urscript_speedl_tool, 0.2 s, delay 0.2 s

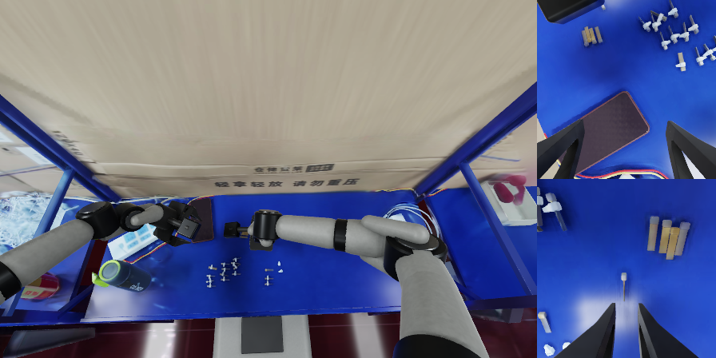R -19 763 219, -10 99 1, 3 0 100, 17. L -213 675 224, 47 88 -2, -38 18 -91, 65. Camera 800, 1 86 51, 100 -1 0

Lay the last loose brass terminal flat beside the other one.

speedl(in_tool([0.011, -0.001, 0.026, 0.00, 0.01, -0.05]), a=5) # right
rq_move(202) # right
speedl(in_tool([0.000, 0.000, 0.000, 0.00, 0.00, 0.00]), a=5) # left
rq_move(66) # left
